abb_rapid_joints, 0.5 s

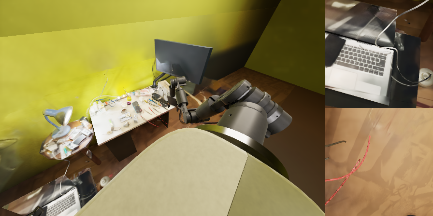R joints -68 74 127 -78 -9 95 36, 501 -657 116, 4 -21 -98, -98 -20 1, 78. L joints -80 -90 105 -99 19 44 -22, 596 409 98, 74 1 -68, 1 -100 0, 78. Torso joints 155. Base. Head -49 46. Camera 98 -46 876, 46 -52 -72, -75 -67 0
T_ROB_R: MoveAbsJ [-68.5,73.5,127.3,-77.5,-8.6,94.7,36.4], vmax, fine, tool0;
T_ROB_R: g_MoveTo 77.6;
T_ROB_L: MoveAbsJ [-79.7,-90.1,105.2,-99.5,19.4,44.3,-22.4], vmax, fine, tool0;
T_ROB_L: g_MoveTo 77.6;
Set_torso [155.0];
Set_base [0.0,0.0,0.0];
Set_head [-48.7,45.8];

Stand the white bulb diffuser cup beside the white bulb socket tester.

Set_base [24.5,-4.4,1.8];
